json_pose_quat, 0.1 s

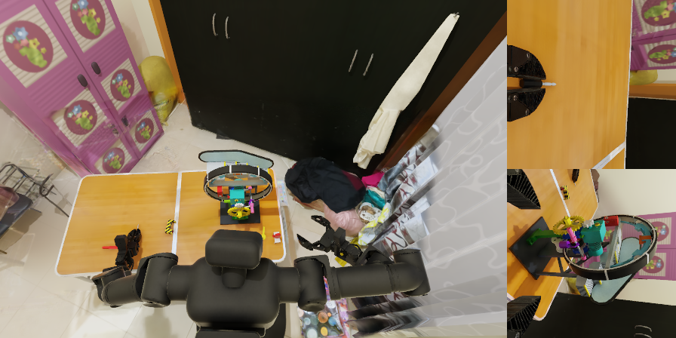R 301 -275 328, 61 75 -26, 77 -64 0, 105. L 352 586 18, 86 9 -50, 10 -99 0, 11. Camera -142 -42 1521, 52 -1 -85, 2 -100 2
{"right": {"position": [0.301, -0.275, 0.328], "rotation": [0.260, -0.718, -0.339, -0.550], "gripper": 0.105}, "left": {"position": [0.352, 0.586, 0.018], "rotation": [0.027, -0.865, -0.043, -0.499], "gripper": 0.011}}

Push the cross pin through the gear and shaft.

{"left": {"position": [0.352, 0.584, 0.022], "gripper": 0.000}}
